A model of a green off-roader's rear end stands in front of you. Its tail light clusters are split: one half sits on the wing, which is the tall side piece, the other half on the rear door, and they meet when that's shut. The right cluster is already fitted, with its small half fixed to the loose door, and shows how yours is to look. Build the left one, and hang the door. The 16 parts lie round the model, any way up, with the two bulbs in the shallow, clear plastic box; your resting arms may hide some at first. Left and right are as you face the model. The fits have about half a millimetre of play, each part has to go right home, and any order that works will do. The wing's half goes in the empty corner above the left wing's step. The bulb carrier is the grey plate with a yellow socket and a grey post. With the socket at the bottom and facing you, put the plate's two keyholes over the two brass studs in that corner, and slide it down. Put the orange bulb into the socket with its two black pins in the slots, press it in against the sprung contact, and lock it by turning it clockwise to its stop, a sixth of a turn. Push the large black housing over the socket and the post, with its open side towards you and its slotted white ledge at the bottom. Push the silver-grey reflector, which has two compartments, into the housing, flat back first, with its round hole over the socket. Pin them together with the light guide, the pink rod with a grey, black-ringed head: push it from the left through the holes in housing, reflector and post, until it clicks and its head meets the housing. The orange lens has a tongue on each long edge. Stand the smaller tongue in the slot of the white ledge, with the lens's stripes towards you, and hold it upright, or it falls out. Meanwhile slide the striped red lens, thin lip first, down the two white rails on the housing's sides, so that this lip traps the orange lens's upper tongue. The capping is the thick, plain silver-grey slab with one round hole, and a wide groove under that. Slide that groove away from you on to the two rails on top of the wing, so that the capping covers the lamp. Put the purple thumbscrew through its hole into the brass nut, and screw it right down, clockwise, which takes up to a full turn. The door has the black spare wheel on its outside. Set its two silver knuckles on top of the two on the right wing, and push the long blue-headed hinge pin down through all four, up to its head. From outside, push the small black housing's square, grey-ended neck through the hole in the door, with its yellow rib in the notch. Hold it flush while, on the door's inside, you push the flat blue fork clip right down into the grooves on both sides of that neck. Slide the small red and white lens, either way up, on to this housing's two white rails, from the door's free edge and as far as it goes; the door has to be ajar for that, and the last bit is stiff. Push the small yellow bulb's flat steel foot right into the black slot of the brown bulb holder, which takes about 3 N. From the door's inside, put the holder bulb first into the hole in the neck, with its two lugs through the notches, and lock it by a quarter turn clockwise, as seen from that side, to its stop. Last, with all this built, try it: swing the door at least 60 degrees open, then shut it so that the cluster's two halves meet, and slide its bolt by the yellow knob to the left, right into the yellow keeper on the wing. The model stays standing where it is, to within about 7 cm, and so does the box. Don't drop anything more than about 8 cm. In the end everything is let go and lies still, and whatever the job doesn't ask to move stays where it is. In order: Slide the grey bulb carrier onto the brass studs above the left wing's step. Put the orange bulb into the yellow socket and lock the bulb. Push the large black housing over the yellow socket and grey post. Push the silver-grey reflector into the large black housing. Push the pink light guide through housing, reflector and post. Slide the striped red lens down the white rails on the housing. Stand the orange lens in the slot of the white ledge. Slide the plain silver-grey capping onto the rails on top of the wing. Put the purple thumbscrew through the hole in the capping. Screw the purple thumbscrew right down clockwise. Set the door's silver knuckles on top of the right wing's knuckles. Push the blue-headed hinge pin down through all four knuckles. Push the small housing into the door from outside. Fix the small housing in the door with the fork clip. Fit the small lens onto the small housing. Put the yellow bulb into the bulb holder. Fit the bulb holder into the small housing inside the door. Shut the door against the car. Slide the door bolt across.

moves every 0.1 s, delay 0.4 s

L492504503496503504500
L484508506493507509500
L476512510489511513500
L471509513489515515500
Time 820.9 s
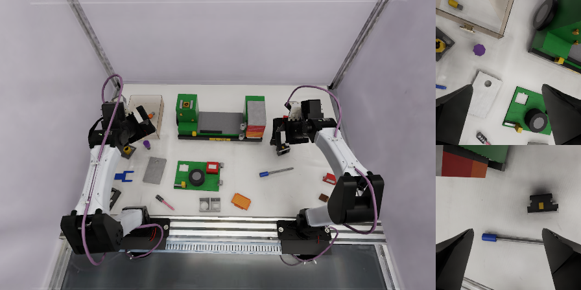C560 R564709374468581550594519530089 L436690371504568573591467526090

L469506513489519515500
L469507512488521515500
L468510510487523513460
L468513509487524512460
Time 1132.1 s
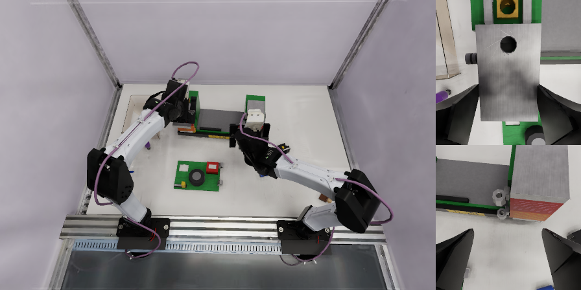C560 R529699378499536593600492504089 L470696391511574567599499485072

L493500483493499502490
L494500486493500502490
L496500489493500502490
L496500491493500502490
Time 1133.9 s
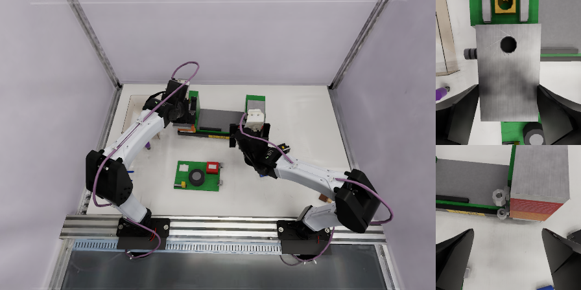C560 R529699378499536593600492504089 L470695389511575565599498485072

L499500496
hold
hold
hold
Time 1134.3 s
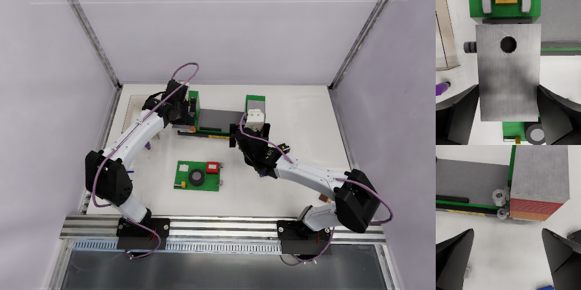C560 R529699378499536593600492504089 L470696387511577563599499485072

L500503501
L500503501
L500501502
L500501502
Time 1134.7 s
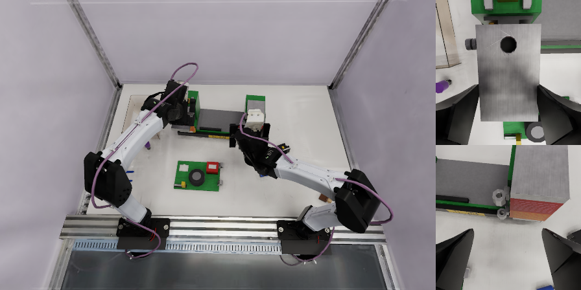C560 R529699378499536593600492504089 L469695387511577563599499485072

L500501502
hold
hold
hold
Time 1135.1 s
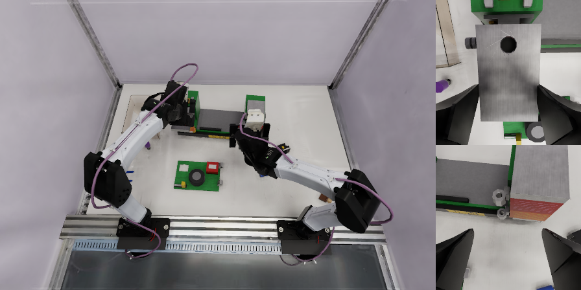C560 R529699378499536593600492504089 L469696387511577563599499485072

L501500504
L501500507501500500490
L501500507
L502500510502501500490
L502500512503501500490
L502501511
L501502510
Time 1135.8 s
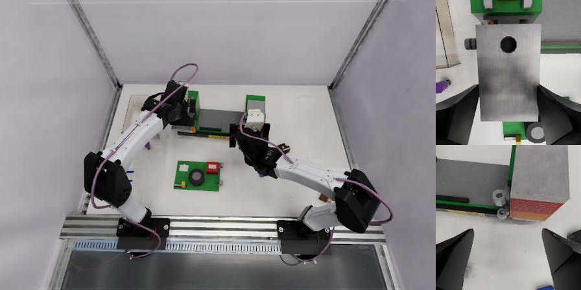C560 R529699378499536593600492504089 L469696387511577563599498485072

L500503507
L499504506
L499505505
L499505505
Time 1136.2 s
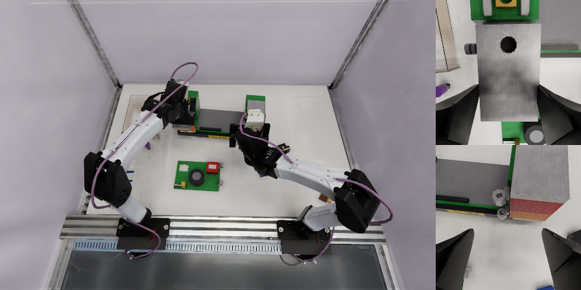C560 R529699378499536593600492504089 L470695388512575565599498485072

L500505505
L500504504
L500502503
L500498502
L500498501
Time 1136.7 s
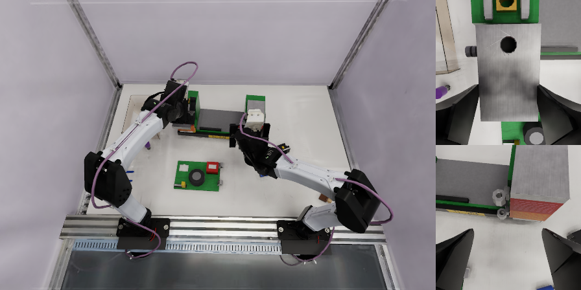C560 R529699378499536593600492504089 L470695389512574566599498485072

L501498500
L501498500
L501498500
L501498500
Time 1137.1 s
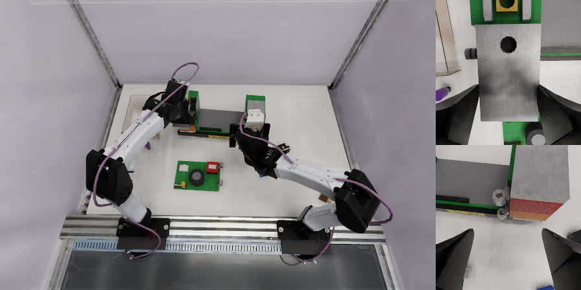C560 R529699378499536593600492504089 L470696390511575565599499484072

L501498500
L501498500
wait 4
L500500500
L500500502
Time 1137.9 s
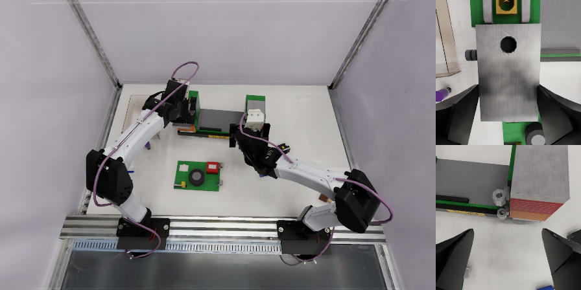C560 R529699378499536593600492504089 L470696390512575566599499484072

L500500503
L500501504
L499501504
L499501505
L499500506
L499500508
L499500507
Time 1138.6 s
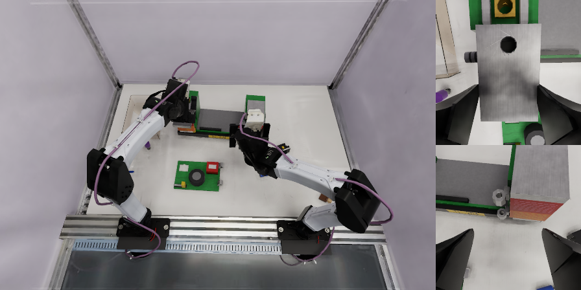C560 R529699378499536593600492504089 L470696391512575565599498484072

L499499507
L499499507
L499499507
L499499507
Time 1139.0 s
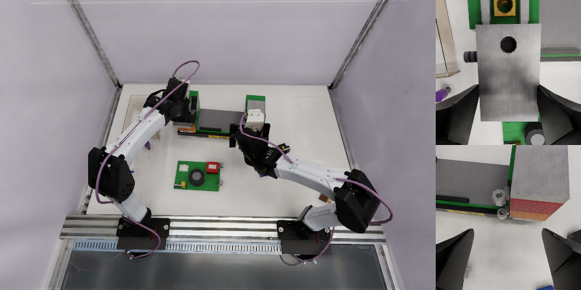C560 R529699378499536593600492504089 L470696391511576564599498484072

L499499507
L499499507
L499499507
L499499507
L499499507
L499499507
L500499507
L500499507
L499498508503498502490
L498498509503498504490
L499496509504498504490
L501495510505498505490
L502496510505499503490
L502497510505499502490
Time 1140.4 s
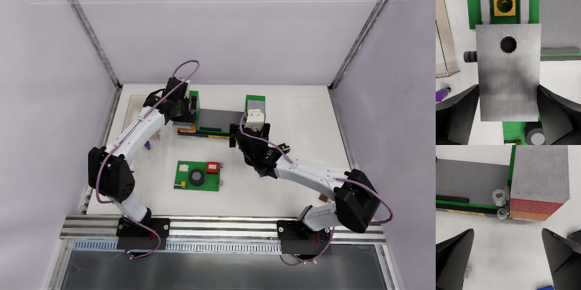C560 R529699378499536593600492504089 L470696391512577563599498484072

L502499509504499499490
L502501507503500497490
L500502506502499496490
L499504506501499495490
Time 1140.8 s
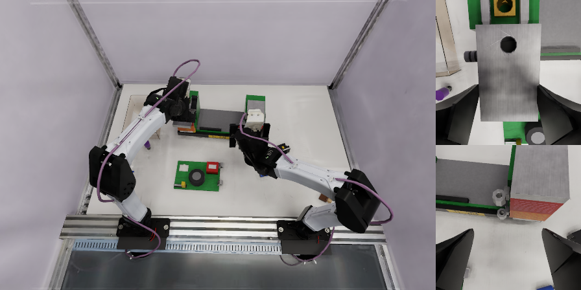C560 R529699378499536593600492504089 L470695391511577563599499484072

L497504506502498496490
L496503507502498497490
L497500508504497500490
L498498509505497502490
L499498509506498503490
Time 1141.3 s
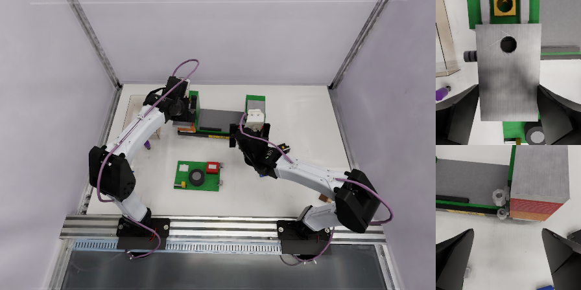C560 R529699378499536593600492504089 L470696391513578562599497483072

L501498508506498504490
L500499508505498503490
L500499508505498502490
L500498508505498501490
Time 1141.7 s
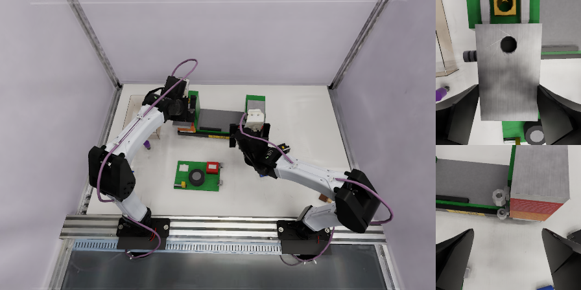C560 R529699378499536593600492504089 L470696391514578561599496483072

L500498508505498501490
L500498508505498501490
L500498508505498501490
L500498508505498501490
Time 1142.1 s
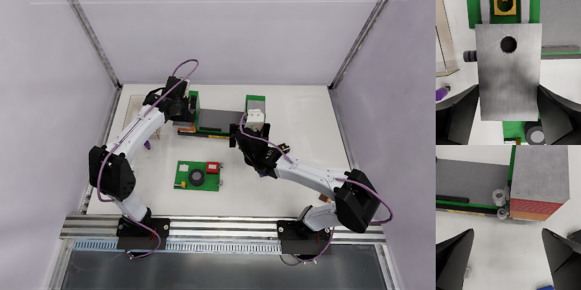C560 R529699378499536593600492504089 L470696391512578562599497484072

L500498508505498501490
L500498508504498500490
L500498508504499500490
L500498508504499500490
L500498508504499500490
L500498508504499500490
L499498508504499500490
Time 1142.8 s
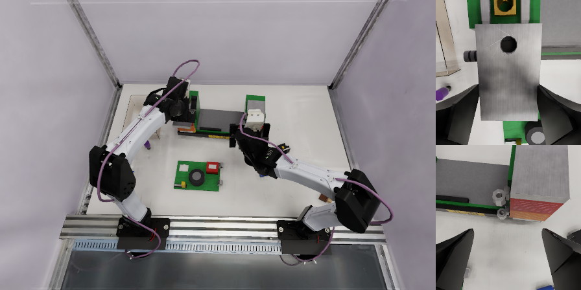C560 R529699378499536593600492504089 L470696391511578562599499484072

L499498508504499500490
L499497509503498502490
L497496510502497504490
L499494511503497504490
L501492512504498504490
L504493510504499502490
L506493509504501499490
L505496508502501497490
L504500506501501495490
L501502505499500494490
L499504503498500493490
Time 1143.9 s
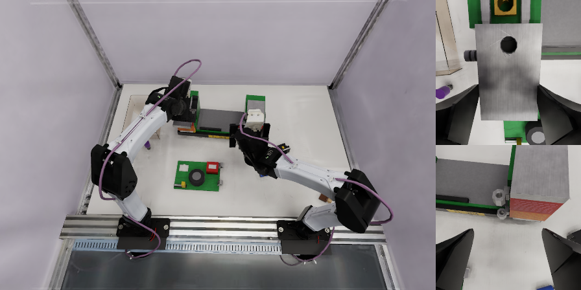C560 R529699378499536593600492504089 L470696391509578561599501485072

L496503504499499494490
L494502505500498496490
L495499507502498499490
L497495509504497501490
L499495508504498502490
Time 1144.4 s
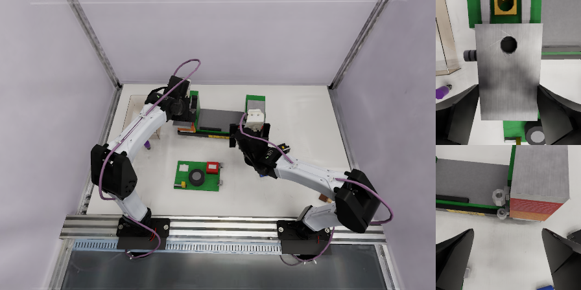C560 R529699378499536593600492504089 L470696391510579561599499485072

L501495508504499502490
L500496508504499501490
L500497507503499500490
L500497508503499500490
L500497507503499500490
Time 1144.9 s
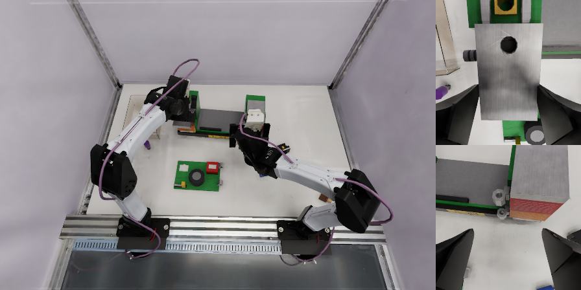C560 R529699378499536593600492504089 L470696391511579560599498485072

L500496508503499500490
L500496508503499500490
L500497508503499500490
L500497507503499500490
L500496507503499500490
L500496508503499500490
L500496508503499500490
L500497508503499500490
L500497508503499500490
L500497507503499500490
L500496507503499500490
L501499498501500500490
L502502490499500500490
L499501482
L497501475499499501490
L493500469498498501490
L492500463496498501490
L492500462494498501490
L494500469493499501490
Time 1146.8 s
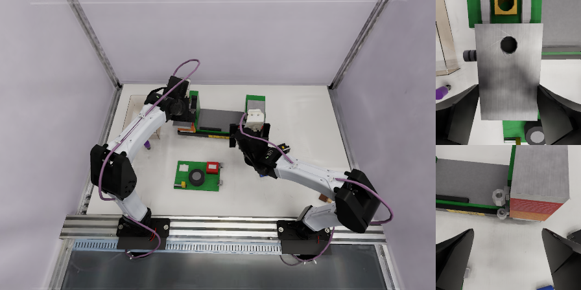C560 R529699378499536593600492504089 L470696391511578562599499485072

L496499478493500500490
L497500482492500500490
L497500482492500500490
L499500485492501500490
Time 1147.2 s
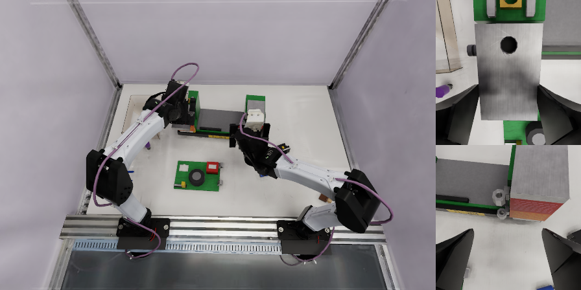C560 R529699378499536593600492504089 L469696389509576565599500486072

L500500487492501500490
L500502489492501500490
L499502489492501500490
L498502486492501500490
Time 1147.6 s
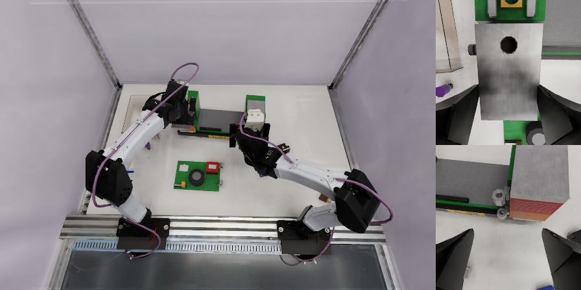C560 R529699378499536593600492504089 L469696389509575565599500487072

L498501484492501499490
L498502483492501499490
L499502482492502499490
L500502482492502499490
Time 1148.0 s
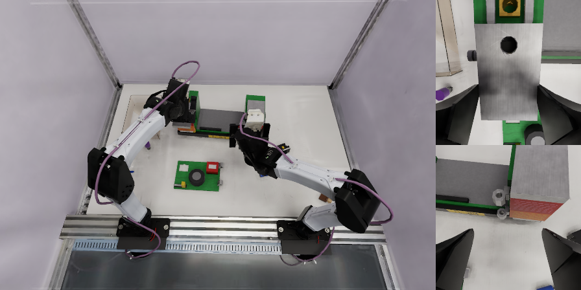C560 R529699378499536593600492504089 L470696391509575566599500487072

L500502482492502499490
L500502482492502500490
L498503482492501500490
L497504484493501501490
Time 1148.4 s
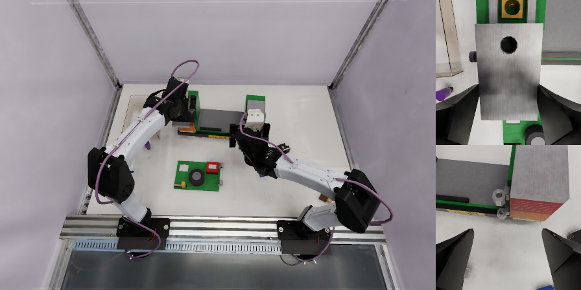C560 R529699378499536593600492504089 L469695392509575566599500487072

L497505486494500501490
L497503490496500501490
L498500494
L499498497
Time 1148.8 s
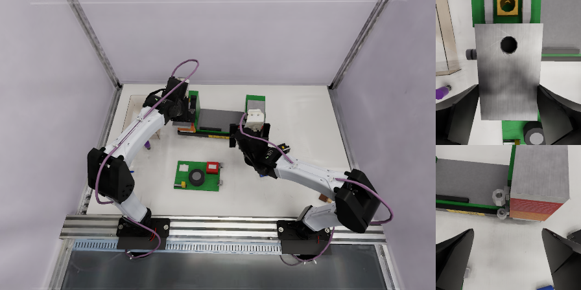C560 R529699378499536593600492504089 L470695390511577563599498485072

L499498498
L499498498
L499498499
L499498500
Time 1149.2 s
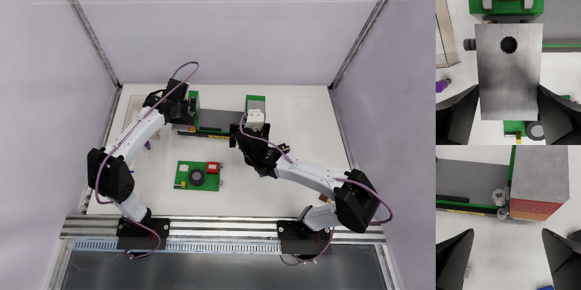C560 R529699378499536593600492504089 L469696388510580560599499485072

hold
hold
hold
hold
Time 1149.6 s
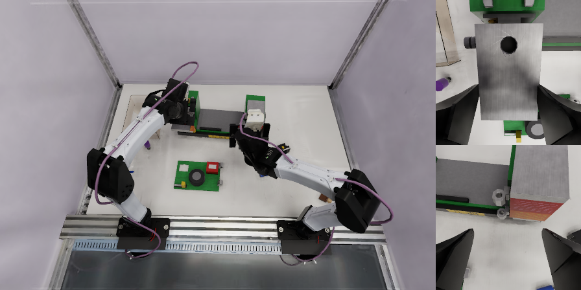C560 R529699378499536593600492504089 L469696387510580559599499485072

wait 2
L501500504
L501500507
L501500507
L501499510
L502500513
L502500513
L502504510
L502509507
L502512506497500501490
L502512506497500501490
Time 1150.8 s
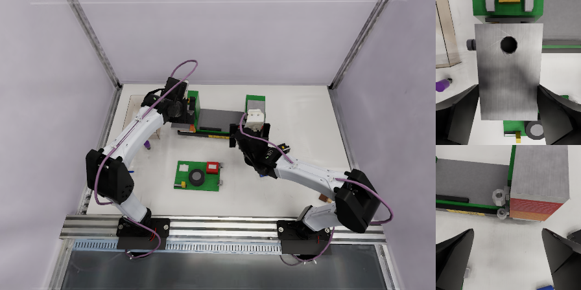C560 R529699378499536593600492504089 L469694388510578561599498486072

L502512506497500501490
L501510505
L500505503
L500499502
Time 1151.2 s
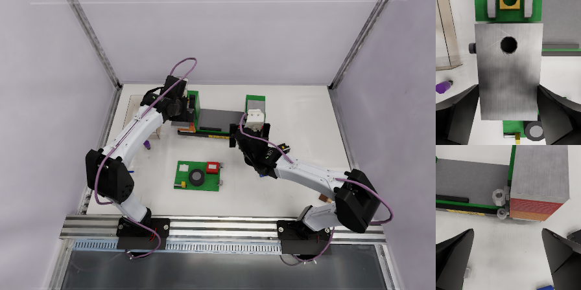C560 R529699378499536593600492504089 L469693389511578562599498486072

L500497501
hold
hold
hold
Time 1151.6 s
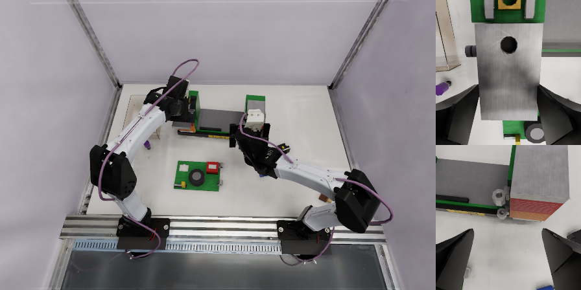C560 R529699378499536593600492504089 L469696390510580560599498486072

hold
L500500501
L501500502
L501500504
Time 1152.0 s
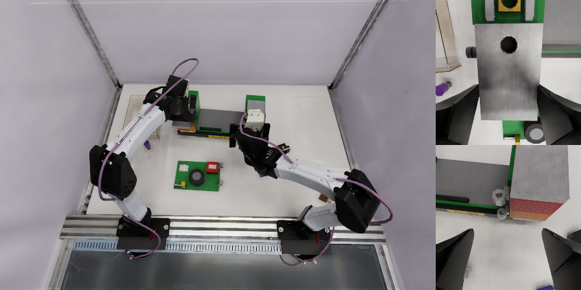C560 R529699378499536593600492504089 L470695390510579560599498486072

L501501505
L500503505
L500503505
L500504506
L500504508
L500502508
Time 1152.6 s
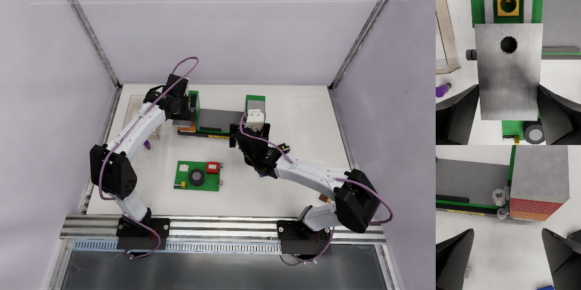C560 R529699378499536593600492504089 L470695391510579560599498486072

L500501507
L499500507
L499500507
L499500507
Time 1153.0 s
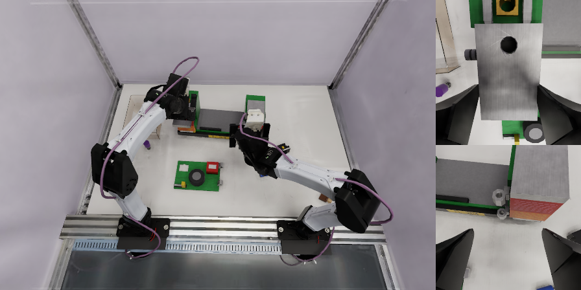C560 R529699378499536593600492504089 L470695391510580559599497486072

L499500507
L500500507
L500500507
L500499506
L500498505
L500498505
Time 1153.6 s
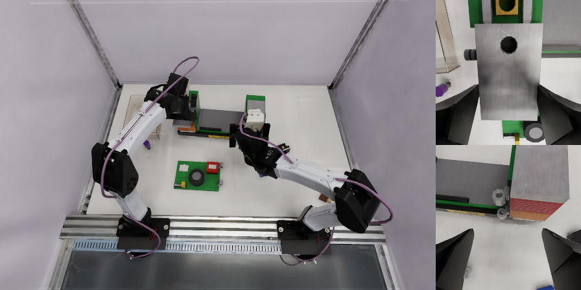C560 R529699378499536593600492504089 L470696391510581558599498486072

L500498505
L500498505
L500498504
L500498504
L500498504
L500498504
L500498504
L500498504
L500497506502500502490
L500496507503500503490
L502495507503500504490
L503495507504500504490
L503496507503501503490
L503498506503501501490
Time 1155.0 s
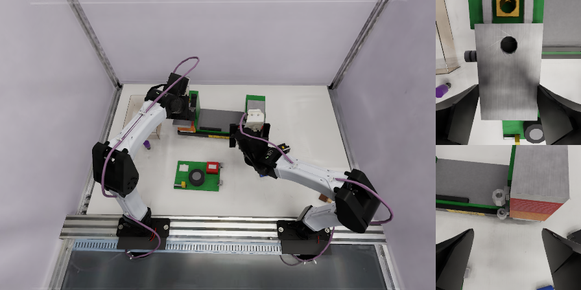C560 R529699378499536593600492504089 L470696392510581558599498486072

L502500505502501499490
L501501504501501497490
L499502504501500496490
L497503504500500495490
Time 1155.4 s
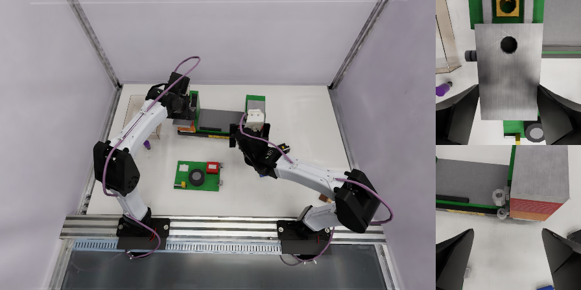C560 R529699378499536593600492504089 L470696392509581557599499486072

L497501504501499495490
L496500505503499496490
L498498506504499499490
L500496507505499501490
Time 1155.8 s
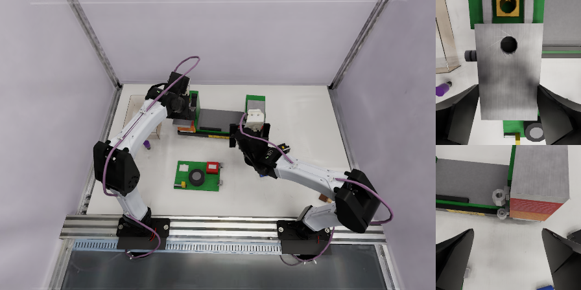C560 R529699378499536593600492504089 L470696392510582557599498486072

L501496506505499502490
L502497506505500503490
L501497506504500502490
L500498506504499501490
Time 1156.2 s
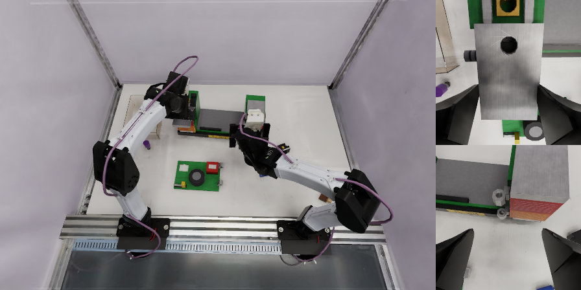C560 R529699378499536593600492504089 L470696392511582556599496486072

L500497506504500500490
L500497506504500500490
L500497506504500500490
L500497506504500500490
L500497506504500500490
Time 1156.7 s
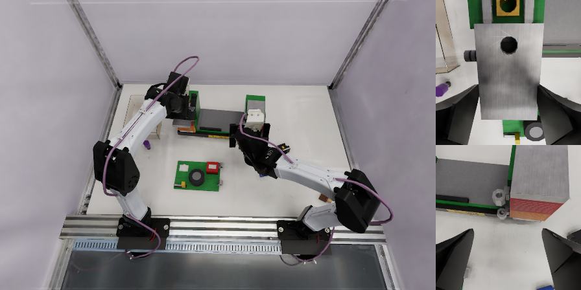C560 R529699378499536593600492504089 L470696392510582556599497486072

L500497506504500500490
L500497506504500500490
L500497506504500500490
L500497506504500500490
L500497506504500500490
L500497506504500500490
L500497506504500500490
L500497506504500500490
L500496507503499502490
L500493508503499503490
L503493508503500504490
L505492509504500503490
L506495507504501502490
L506498506503501500490
L503501504502501499490
L501503503501501497490
L499504503500500496490
